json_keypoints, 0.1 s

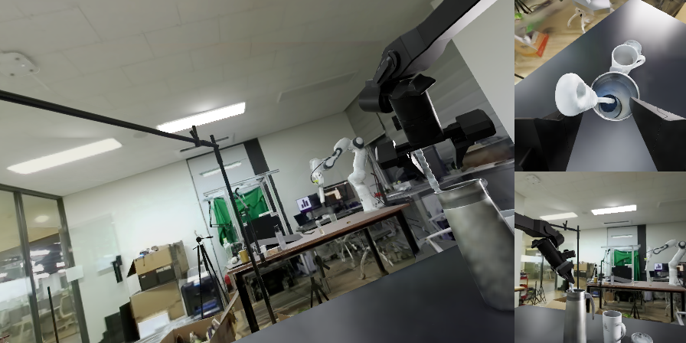R 537 20 275, 53 -31 -79, -59 -81 -8, 55. Camera 19 386 292, 98 -3 20, 4 -94 -34
{"arm": {"points": [472.6, 57.5, 369.3, 558.6, 50.0, 277.9, 514.8, -10.3, 272.2]}}

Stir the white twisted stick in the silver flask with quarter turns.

{"arm": {"points": [472.0, 57.8, 371.5, 557.8, 49.5, 280.4, 515.1, -9.7, 275.0]}}
